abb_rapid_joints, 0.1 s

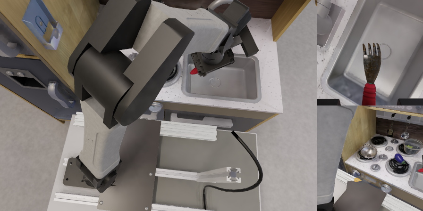R joints -38 115 76 -30 -1 27, 337 -235 136, 30 -21 -93, -88 -44 -18, 18. Camera -4 -143 703, 35 3 -94, 10 -100 0
MoveAbsJ [-38.2,114.8,75.8,-29.8,-1.1,27.2], vmax, fine, tool0;
g_MoveTo 18.3;

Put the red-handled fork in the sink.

MoveAbsJ [-40.0,121.5,83.6,-31.0,0.4,30.9], vmax, fine, tool0;
g_MoveTo 0.0;
